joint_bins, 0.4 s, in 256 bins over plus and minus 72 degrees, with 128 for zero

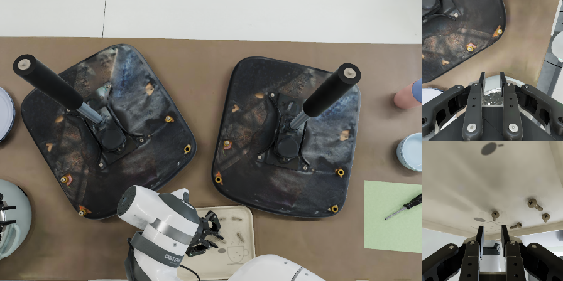R joints 32 37 27 -90 -13 78 8, 279 -16 39, -39 -59 -71, 84 -55 0, 26. L joints 1 -34 0 -134 -1 101 91, 375 440 273, 0 -1 -100, -100 -7 0, 26. Camera 450 15 874, 15 -1 -99, 1 -100 1

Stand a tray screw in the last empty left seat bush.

128 130 128 127 127 131 128 76 128 128 128 127 128 128 128 75
